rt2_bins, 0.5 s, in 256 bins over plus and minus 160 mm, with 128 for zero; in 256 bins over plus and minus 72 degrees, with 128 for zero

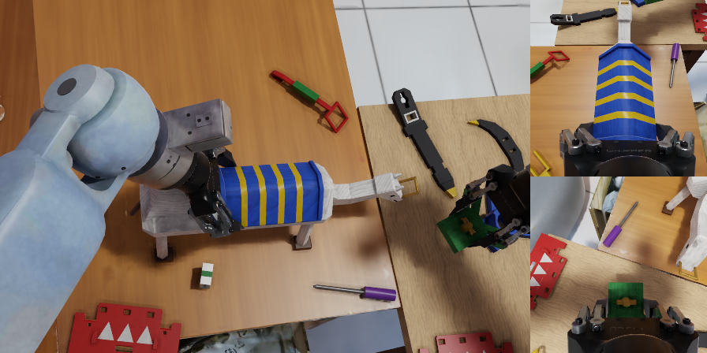R 496 -193 97, -11 23 -97, 91 41 -1, 48. L 540 125 113, 3 -50 -87, -100 -6 0, 82. Camera 294 213 872, 34 -16 -93, -6 -99 14

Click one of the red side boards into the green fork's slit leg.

0 125 119 165 128 128 128 248 126 119 128 128 128 122 153
